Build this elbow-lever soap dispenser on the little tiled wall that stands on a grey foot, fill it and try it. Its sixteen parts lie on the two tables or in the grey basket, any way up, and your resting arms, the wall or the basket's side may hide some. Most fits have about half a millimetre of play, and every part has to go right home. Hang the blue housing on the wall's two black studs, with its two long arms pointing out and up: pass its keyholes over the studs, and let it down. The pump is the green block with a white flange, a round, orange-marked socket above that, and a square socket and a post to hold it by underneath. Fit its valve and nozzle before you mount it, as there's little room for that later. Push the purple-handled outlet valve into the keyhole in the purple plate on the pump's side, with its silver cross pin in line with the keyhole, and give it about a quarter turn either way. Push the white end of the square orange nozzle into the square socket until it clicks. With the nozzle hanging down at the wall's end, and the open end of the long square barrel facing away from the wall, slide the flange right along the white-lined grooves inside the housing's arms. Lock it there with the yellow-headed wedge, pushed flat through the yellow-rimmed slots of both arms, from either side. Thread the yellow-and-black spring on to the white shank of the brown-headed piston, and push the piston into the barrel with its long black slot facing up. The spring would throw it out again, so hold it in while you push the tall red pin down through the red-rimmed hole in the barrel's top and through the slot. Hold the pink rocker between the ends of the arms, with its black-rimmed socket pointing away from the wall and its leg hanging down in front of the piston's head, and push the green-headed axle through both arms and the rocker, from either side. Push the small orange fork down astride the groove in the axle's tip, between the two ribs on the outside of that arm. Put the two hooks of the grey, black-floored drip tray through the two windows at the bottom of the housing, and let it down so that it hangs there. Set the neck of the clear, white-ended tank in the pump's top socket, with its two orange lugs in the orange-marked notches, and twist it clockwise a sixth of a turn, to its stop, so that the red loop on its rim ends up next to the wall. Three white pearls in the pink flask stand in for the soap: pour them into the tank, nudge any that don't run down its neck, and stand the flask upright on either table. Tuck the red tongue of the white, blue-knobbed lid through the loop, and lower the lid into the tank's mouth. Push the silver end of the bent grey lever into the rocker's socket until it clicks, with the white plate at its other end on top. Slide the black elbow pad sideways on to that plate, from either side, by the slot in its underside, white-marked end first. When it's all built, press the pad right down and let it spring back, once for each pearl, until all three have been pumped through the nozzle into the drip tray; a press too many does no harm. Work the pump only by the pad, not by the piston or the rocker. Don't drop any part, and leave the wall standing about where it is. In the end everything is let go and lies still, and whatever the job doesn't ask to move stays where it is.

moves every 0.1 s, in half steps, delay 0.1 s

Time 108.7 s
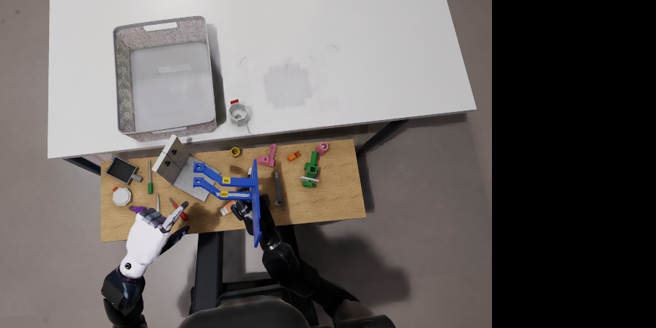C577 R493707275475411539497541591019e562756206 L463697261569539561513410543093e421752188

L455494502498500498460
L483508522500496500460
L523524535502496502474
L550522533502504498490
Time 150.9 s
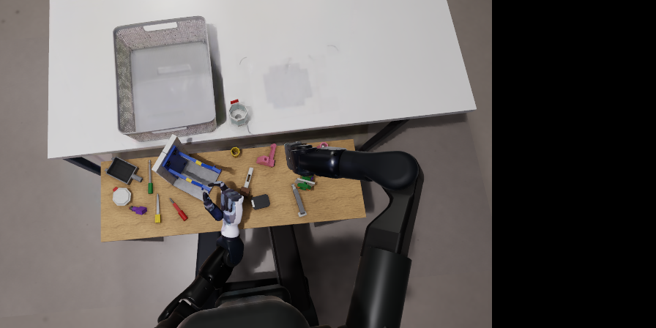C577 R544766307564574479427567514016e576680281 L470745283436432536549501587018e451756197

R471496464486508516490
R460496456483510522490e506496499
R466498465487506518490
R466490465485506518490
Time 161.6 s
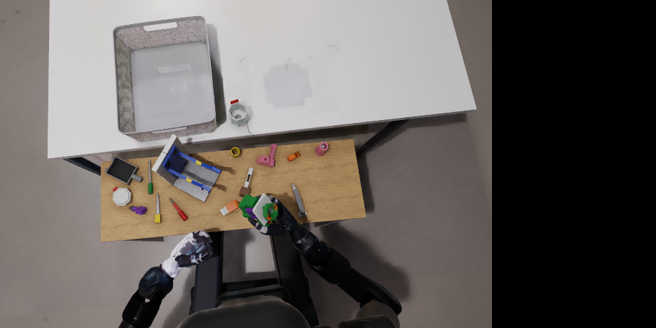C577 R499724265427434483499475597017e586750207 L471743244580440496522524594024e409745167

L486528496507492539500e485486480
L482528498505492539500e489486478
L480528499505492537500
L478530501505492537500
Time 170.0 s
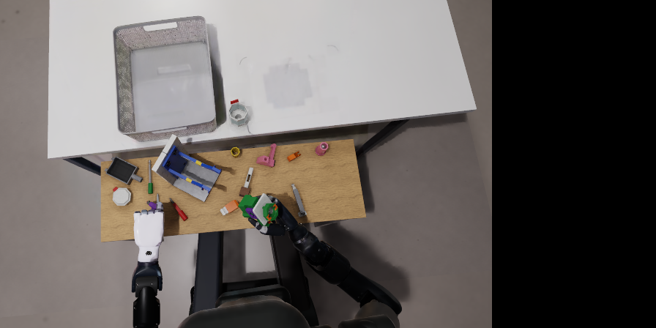C577 R499724265427434483499475597017e586750207 L432763272490574566518436575013e432753164

L549480480508516485491
L560472478511520479491
L547478482510516485491
L549476480510516483491
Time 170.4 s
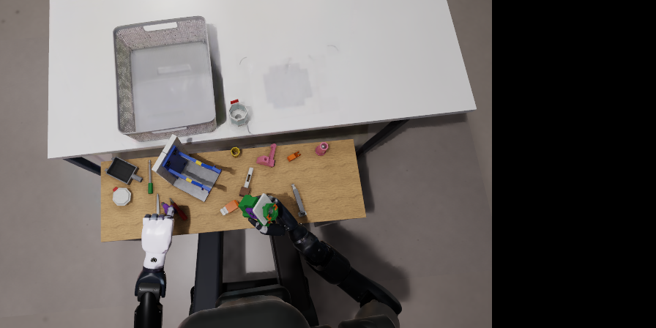C577 R499724265427434483499475597017e586750207 L443758269508568573519427566013e432752160

L561464478511520475491
L570454475514522474491e485492488
L568452477514522472491e483494494
L564450476514522472491
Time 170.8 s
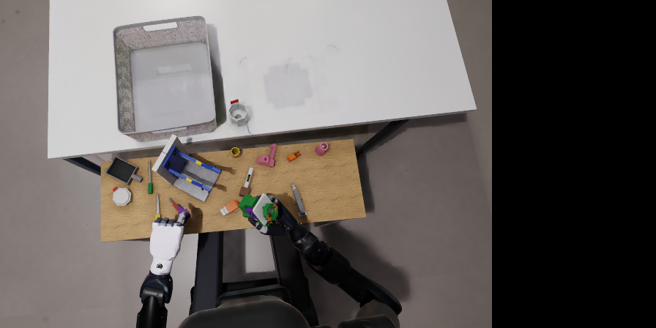C577 R499724265427434483499475597017e586750207 L454750266528559576514419558013e432751158

L560450476514520472491
L560446476514520470491
L558446477512520469491e487500506
L554444477512520469491e478500511
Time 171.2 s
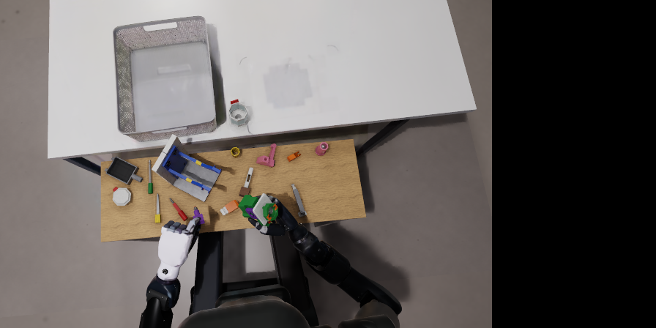C577 R499724265427434483499475597017e586750207 L467739261552541575501412547013e431751158

L550444476512520469491
L543442478510520469491
L543442478510520469491e489504519
L541440477510520467491e487504522
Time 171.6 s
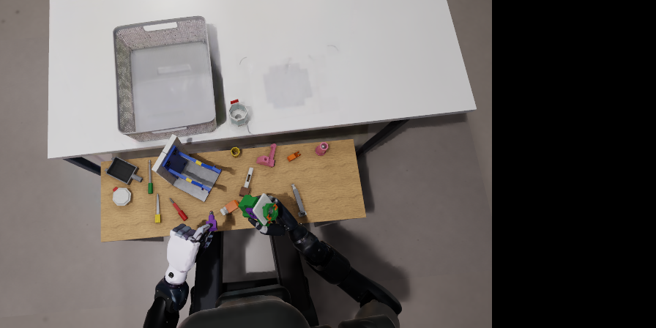C577 R499724265427434483499475597017e586750207 L476728256569522569487410541013e430751161

L539444477508522469491
L533446476506522469491
L530446474507520467491
L528448475505520466491e491504525
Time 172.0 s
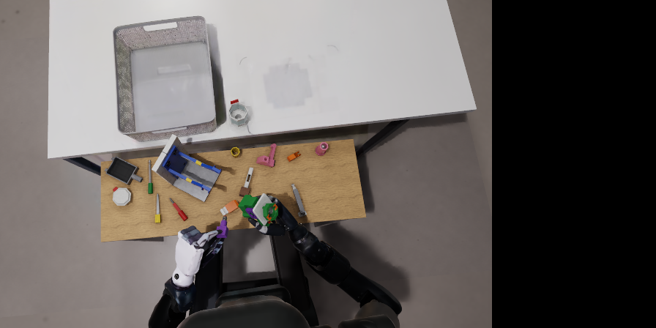C577 R499724265427434483499475597017e586750207 L482718252581503559473413541013e429752164

L524450475503522466491e484504528
L521458477500522470491
L517462478498522469491
L516468484496520471491e495504524
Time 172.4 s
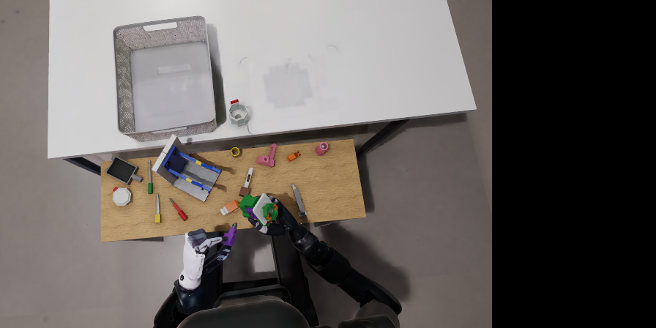C577 R499724265427434483499475597017e586750207 L486710248586486548461420546013e429753168

L517472490494518473491e494504529
L516486500496512485491
L511498508501504496491
L508504513
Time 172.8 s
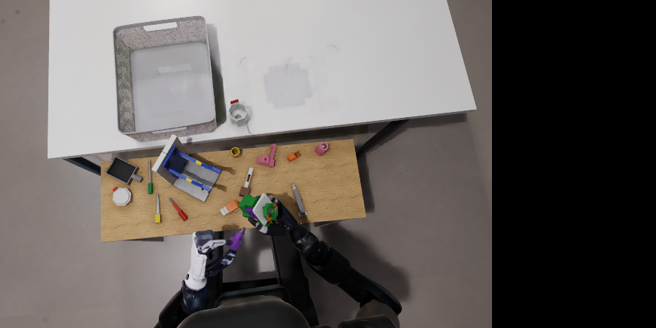C577 R499724265427434483499475597017e586750207 L488706247588474540455428552013e429754172

L510504513e492502529
L509502511e488502531
L509502509
L503502504
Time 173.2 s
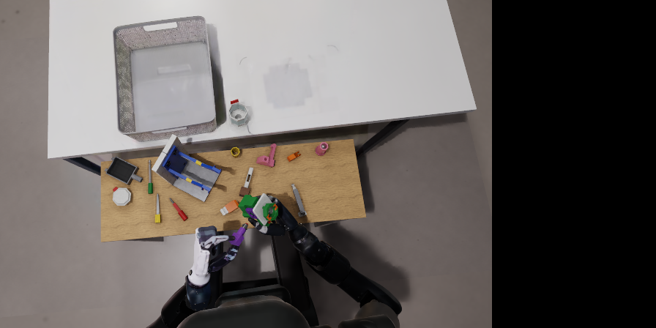C577 R499724265427434483499475597017e586750207 L490707250588473540454428552013e428754176

hold
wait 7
L505502507498494498491
L509504511499490496491
L509502509501492496491
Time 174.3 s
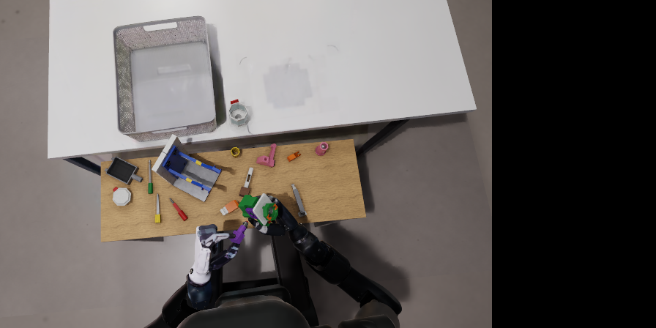C577 R499724265427434483499475597017e586750207 L491707251586473543452428551013e429755177

L507504507
L509504509e497502520
L507502507e493500523
L509500507
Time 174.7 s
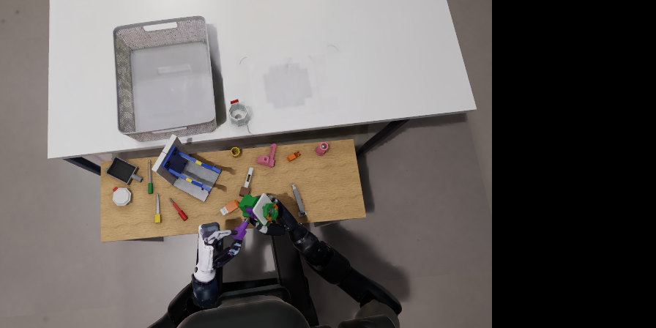C577 R499724265427434483499475597017e586750207 L492708252585471545450430550013e431755178

L507502509
L505502507
hold
hold
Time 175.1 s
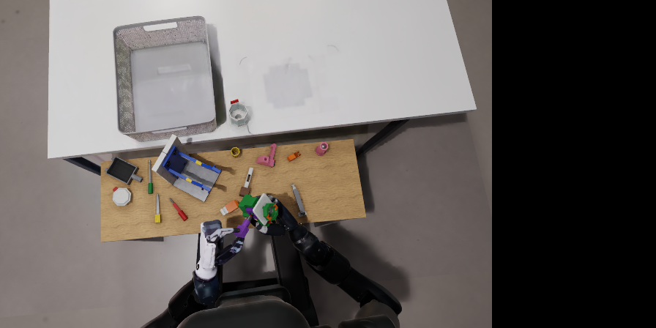C577 R499724265427434483499475597017e586750207 L493709254585472545451429550013e431755180

hold
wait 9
L502502500
L504504501498500500491
L504502503
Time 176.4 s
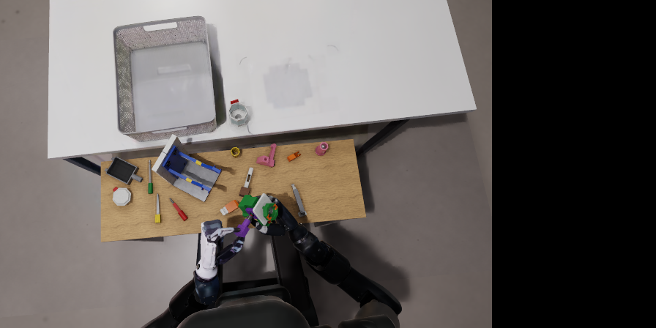C577 R499724265427434483499475597017e586750207 L493709254585472545450429550013e431755180

L505502505
L505504507
L505504509e495500520
L503502506e494500515
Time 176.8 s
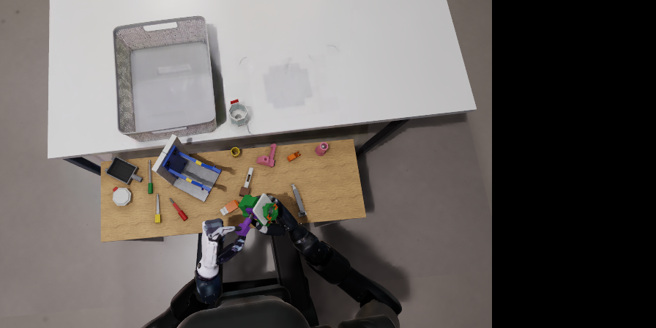C577 R499724265427434483499475597017e586750207 L494709255585472545450429550013e432756181

hold
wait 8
L503502504
L507504509
L507504509502500498491
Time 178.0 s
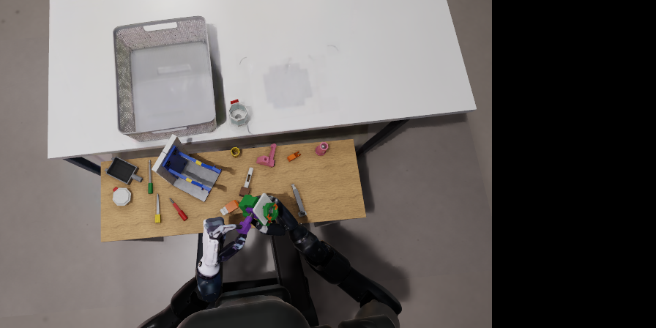C577 R499725265427434483499475597017e586750207 L494709256585472545450429550013e432756183

L507504509
L507504509
L505502507
L504500503e499500510
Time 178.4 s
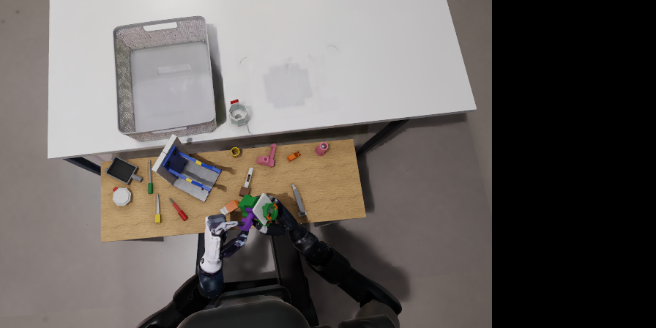C577 R499725265427434483499475597017e586750207 L495710258585472545450429550013e432756185

hold
hold
hold
hold
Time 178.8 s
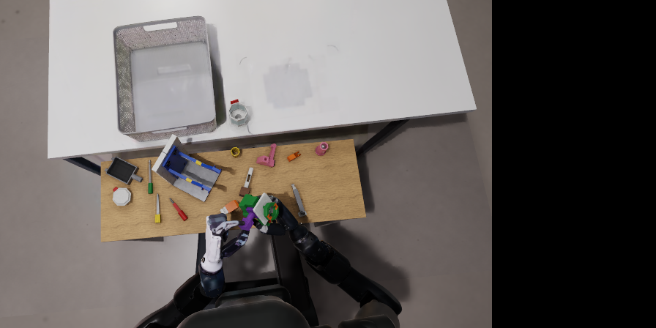C577 R499724265427434483500475597017e586750207 L496710258585471545449429550013e431755187

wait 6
R502502498499498496490 L500500500508504513491
R504500497495496491490 L500500500515510524491
R504500497493496489490 L500500502520514533491
R505498495495496489490e513494494 L500498500522514533491
R507500495495496489490e511494491 L500498500522512533491
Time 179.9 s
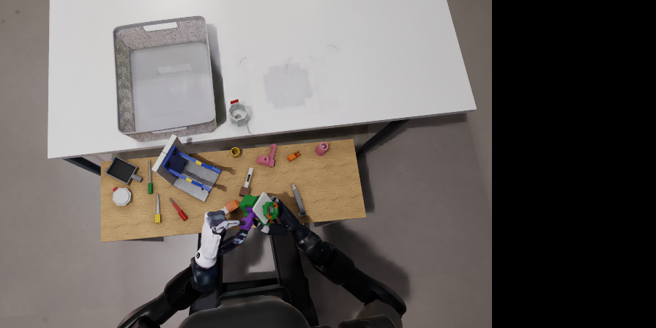C577 R500725265423438484497478598017e588749207 L495710258591480537463419546013e424753192

R503500492493494491490 L500498500522512533491e431464559
R505500495493494489490 L500500500521514535491e431458561
R507500495496494487490 L500498500521514535491
R505496495495494489490 L500496500522514533491
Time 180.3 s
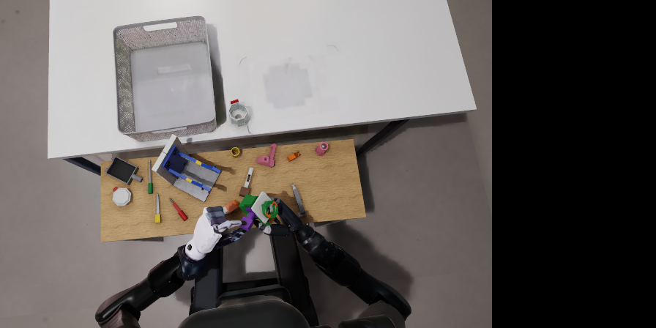C577 R501725265420442485493484598017e591747206 L496710258596497528486408536013e412747202

R504496497495494489490 L500496498522514533491
R504496497495494489490 L500496500522512533491e447444561
R504496497495494489490 L500496500522512533491e449438564
R504496497496494487490 L500498500524514533491
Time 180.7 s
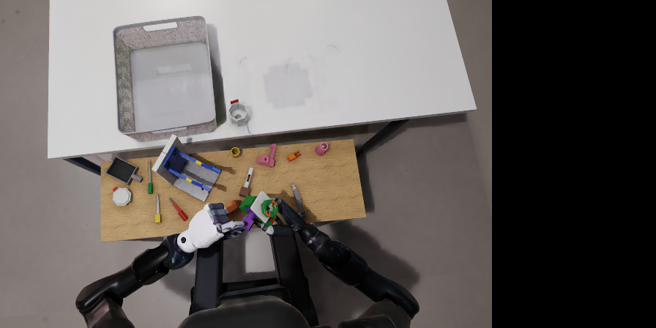C577 R502725264416448485488490599017e596745209 L496710258597517519512403523013e402737213

R504496497496496487490 L500498500524514533491
R504496497497496490490 L502496498522514533491
R504494497497494490490 L502496498522514533491e468426558
R504494497495494489490 L500496500522514533491e470420558
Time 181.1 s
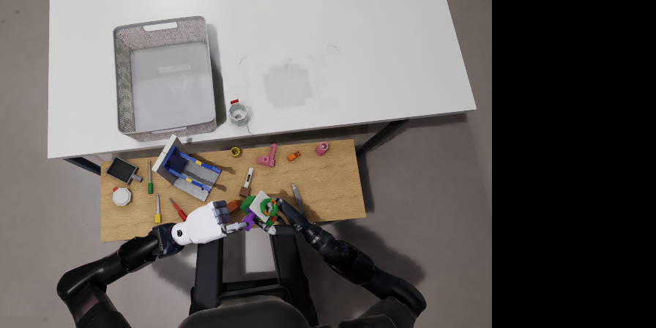C577 R503725263413454485485495599017e599742212 L496710258592535514535407508013e395725222

R504494497495494489490 L500496498522514533491
R502494498499496494490e524476531 L500494500515508520491
R500494500e517482526 L500494500507504507491
R502496500
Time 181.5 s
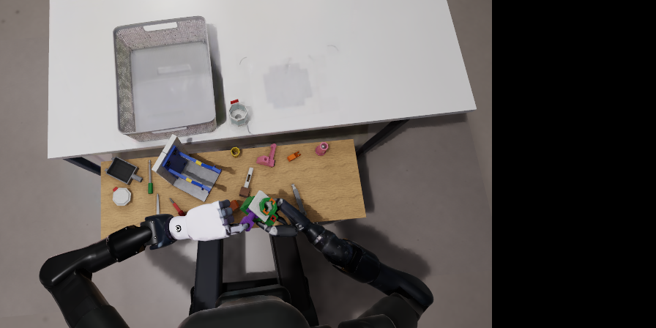C577 R503725263411458484483498599017e602739215 L496709258587547512548412497013e392716229

hold
hold
hold
hold
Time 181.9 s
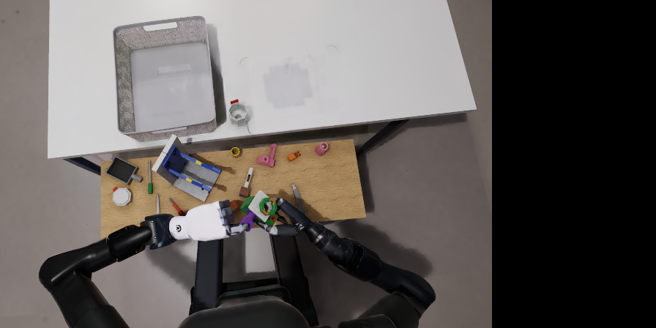C577 R504725263411458483483498598017e603739216 L496709258587547512548412497013e392716229

L502500498502500500522
L502500498502500500522
L500500500500500500512
hold
R501500504
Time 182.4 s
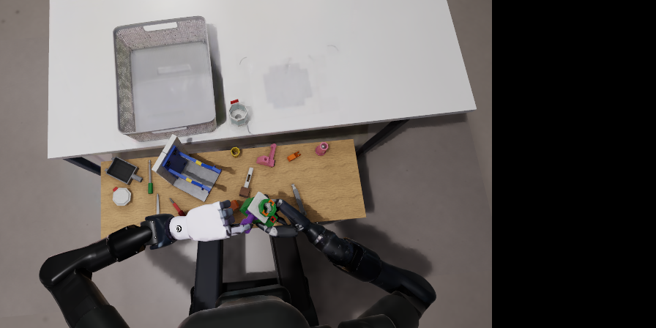C577 R503725262411458482482498598017e603738216 L496709258587548512548413496024e392716229

R501500504
hold
L494498487
L489494478
L490496485
L487498488e482476498
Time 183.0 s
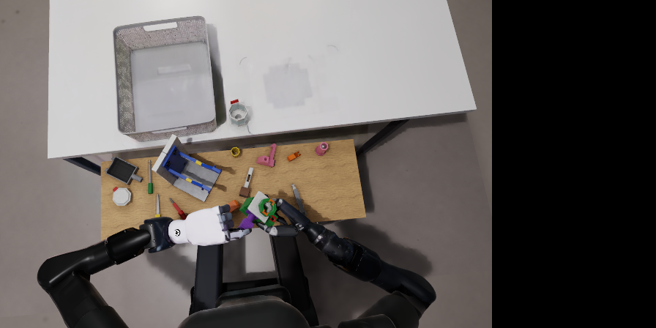C577 R503725262411458483482498598017e603738216 L495708255587547511548412496024e390715228

L488498486e480472497
L488496484
L490494487
L491494489
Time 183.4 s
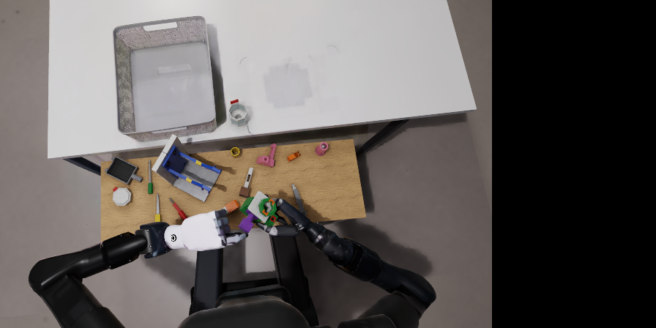C577 R503725263411458483482498598017e603738216 L494708252587548512549413496024e388712227

L491496489
L491498489e486482496
L493498491e490482501
L495498495
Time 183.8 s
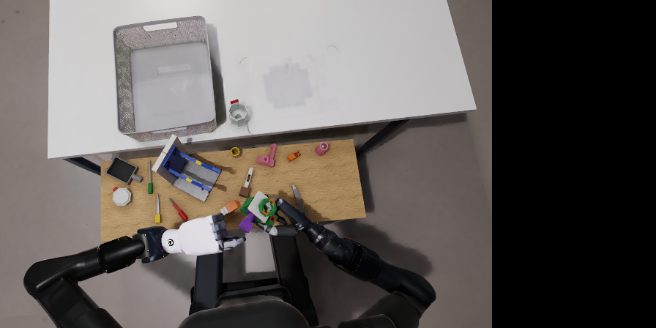C577 R503725263411458483482498598017e603738216 L492708250587548512548413497024e386711226

L498496500
hold
hold
hold
hold
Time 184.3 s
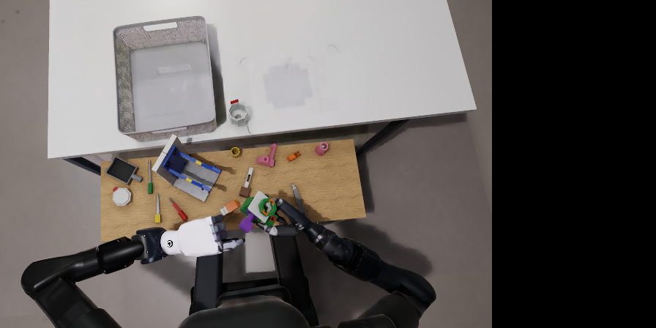C577 R503725263411458483482498598017e603738216 L492707250587548512548413497024e386710226

hold
hold
hold
R497496506506500499490 L498500500500500500517
R494494511510500497490 L500500500500500500517
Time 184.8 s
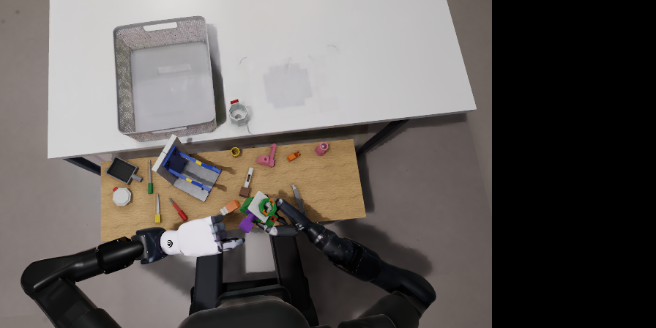C577 R503724263411458483482497598017e603738217 L492707250587548512548412496031e386709226

R494492513515500496490 L500500500500500500509
R494492511515500496490e507486535
R492492511512498498490e509482538
R498490518515500496490
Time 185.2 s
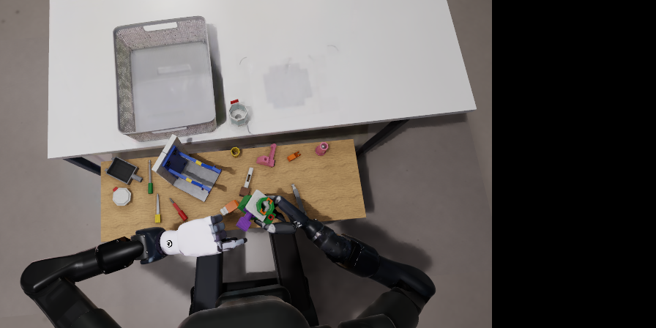C577 R502723264411461479481490598017e603737221 L492707250587548513548413496036e386709226

R500492514510502497490 Le499490508
R499498504 Le499488508
hold
hold
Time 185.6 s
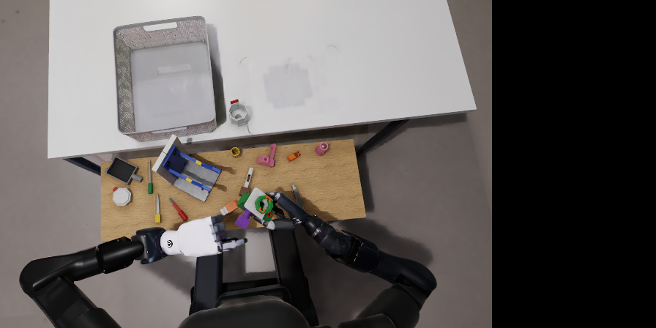C577 R502722266410463478481486597017e603736224 L492707250587548512548413496036e386708227

hold
R494490513517500496490
R488482527531500492490
R483474534538498491490
R481472534538498491490
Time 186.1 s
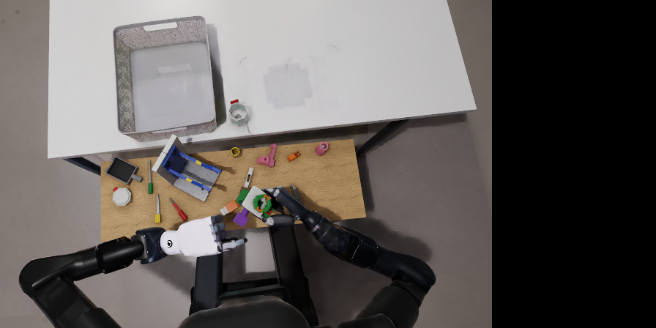C577 R500720270408471473481471594017e602735228 L492707250587548512548413496036e386708227

R482470532538498491490
R480468528538496491490e490476557
R480468526540496491490e490474557
R482466530540498489490
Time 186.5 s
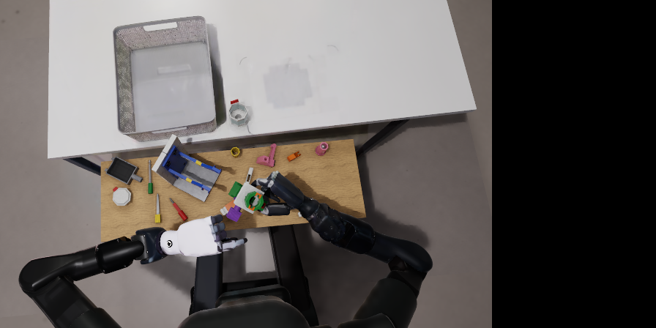C577 R497715275408486465476449583017e600732238 L492707250587548512548413496036e385708227

R484466530540498491490
R481468524538498491490 Le499488508
R481468522538498489490 Le499488508
R481468520538498489490
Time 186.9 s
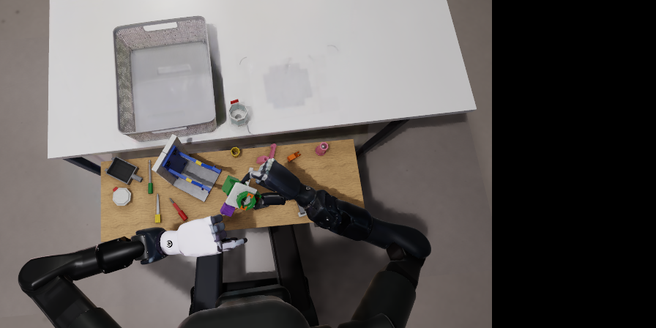C577 R494710280407502463472430566017e598728246 L492707250587548513548413496037e385707228

R483466518538496489490
R484468516538496489490
R484468514538498489490
R484468514538498489490
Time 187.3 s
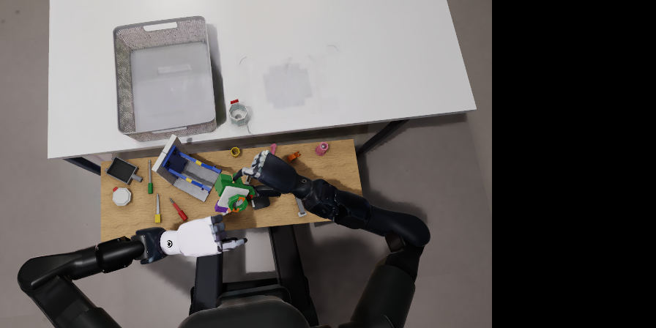C577 R490704282409519463465418545017e596722254 L492707250587548512548413496037e385706228

R486470512538498489490
R486470512538498491490
R487470510538498489490
R487470510538498489490
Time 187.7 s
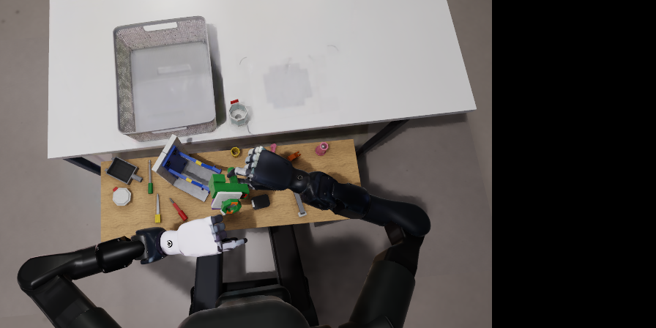C577 R487699284412534468458412522017e594717260 L492707250587548513548413496037e385706228

R488470511538498489490e488472527
R488472513536500489490
R488474513536500489490
R488474511536500489490
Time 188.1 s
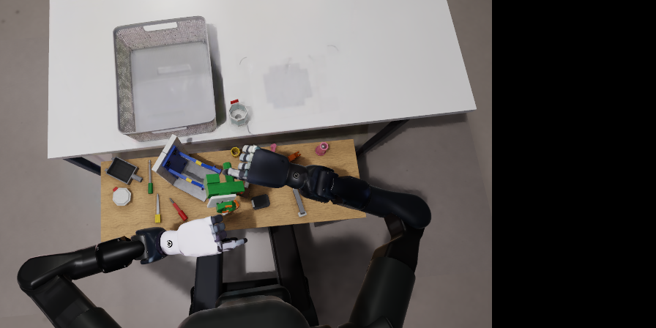C577 R485695285415549478451413498017e592711265 L492707250587548513548413496037e385706228

R490470513538500489490
R492470515538500489490
R492470517536502489490 L478496497502500502500
R492470517536504489490 L458488496504500503500
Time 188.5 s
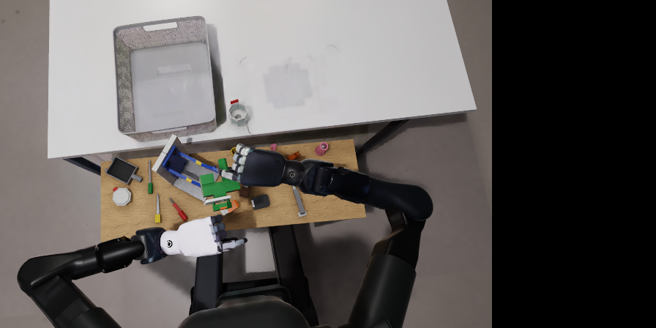C577 R484691287419558490445419478017e591706268 L491707250587548513548413496037e385706228

R496480512523502493490 L472518512515500510500
R499488506508500499490 L496550530524500517500
R501496506 L508546529520502513500e515498524
R501498504e506484503 L513548524518504513500e518498531
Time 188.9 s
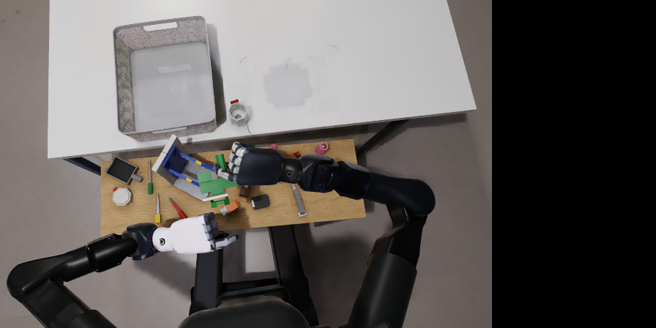C577 R483688288422562498442425468017e590701271 L487713253583552519555418486037e383703227

Re506482503 L515560526524506517500
R503492506 L513550524518504515500
R501492504 L511550522518506515500
L511562520524510519500
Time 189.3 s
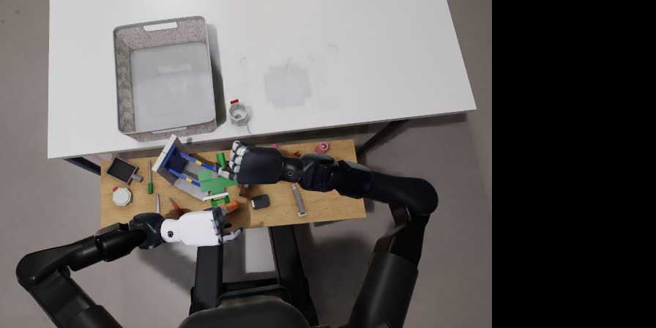C577 R483688289422562499441426468017e591700271 L489722258578557526563428471037e387703232

L510552517516508514500
L510550515514508514500e524494531
L508562517521512521500e527490536
L506548517518510517500
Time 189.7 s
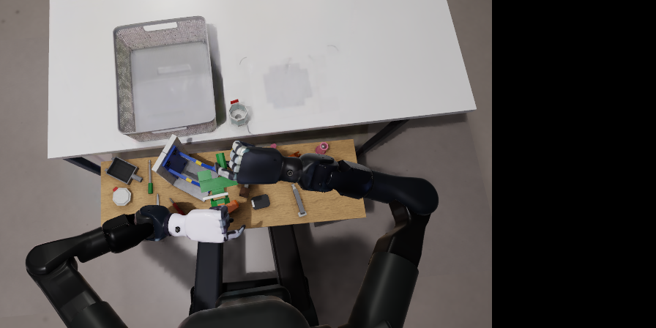C577 R483688289422562499441425468017e591699271 L490733261573562529568439460037e390704236

L506546517516510516500
L502562516521512521500
Re504488503 L503546510514510516500
Re504488503 L500546512512512516500e526488530
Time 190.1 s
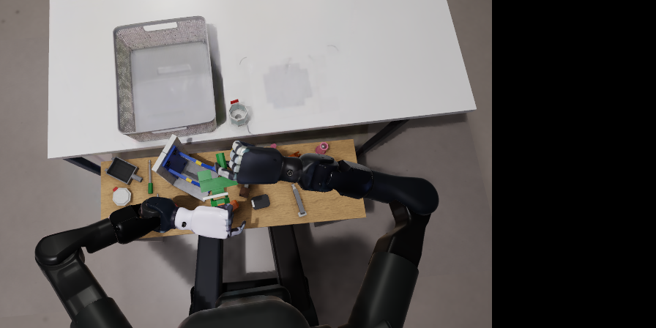C577 R483689289421562498442425469017e591699271 L490744265566567534573456447037e395703241

R502496502 L496560518519516521500e531484537
L498544516516510516500
R498504498 L496540516514510516500
R500504498 L489556519519516523500
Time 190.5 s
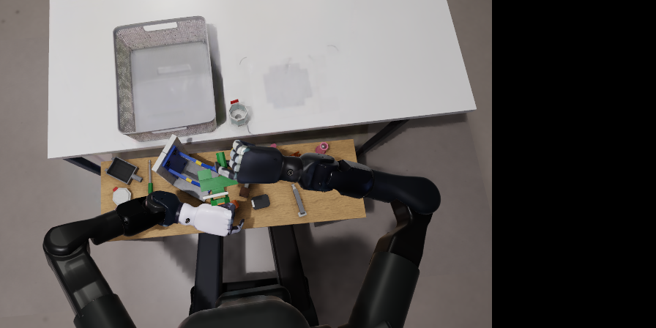C577 R483688289422562499441425469017e591698271 L489753267561570537572471437037e399701246

L485566524521518527500
L485558522519518525500
L492538515512512518500
L492530513508510513500e523488521
